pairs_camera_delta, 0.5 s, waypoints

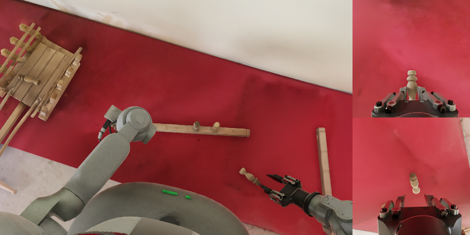R 286 203 1164, -54 -22 81, -72 62 -31, 42. L -194 43 1269, -27 9 96, 53 -82 23, 20. Camera 1250, 0 -27 -96

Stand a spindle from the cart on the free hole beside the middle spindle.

R: position x=+3 y=+10 z=+17 rotation rx=+5.5 ry=+3.1 rz=-9.4 grip=+1 | L: position x=+1 y=+1 z=+2 rotation rx=+0.0 ry=-0.1 rz=+0.1 grip=-20
